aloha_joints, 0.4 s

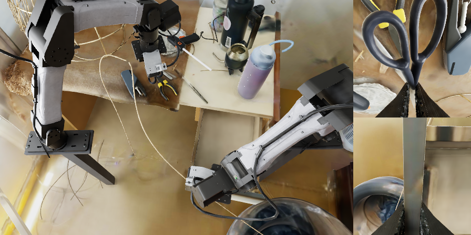R joints 119 112 58 -29 5 40, -146 -95 -33, 3 14 -99, 98 -22 0, 17. L joints -51 120 97 -66 -10 111, 278 109 71, 14 11 -98, -31 95 7, 10. Camera -280 5 748, 44 1 -90, -1 -100 -2
[-0.887, 2.102, 1.684, -1.151, -0.177, 1.936, 0.10, 2.068, 1.961, 1.010, -0.503, 0.095, 0.700, 0.18]

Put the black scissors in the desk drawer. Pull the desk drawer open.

[-0.887, 2.102, 1.684, -1.151, -0.177, 1.936, 0.00, 2.073, 1.985, 1.048, -0.526, 0.080, 0.704, 0.08]
